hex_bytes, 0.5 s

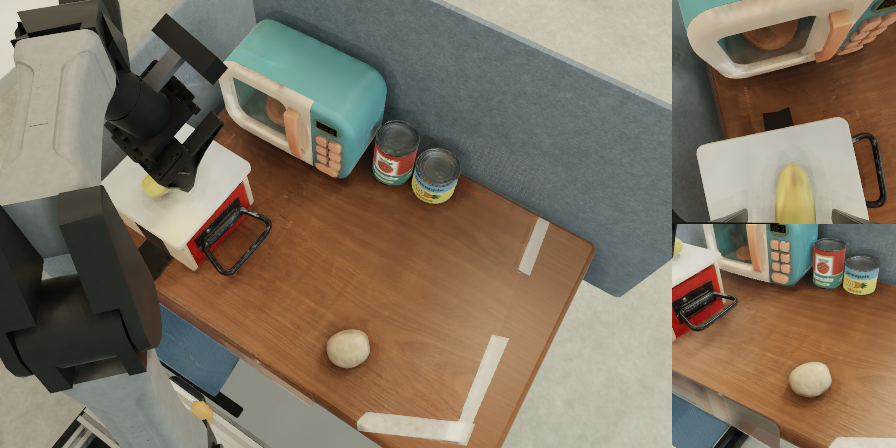R -213 623 387, 29 93 23, 69 -3 -72, 73. Camera 747, 0 90 44, 100 0 0

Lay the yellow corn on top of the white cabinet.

82494D58B7EC7FE80201B
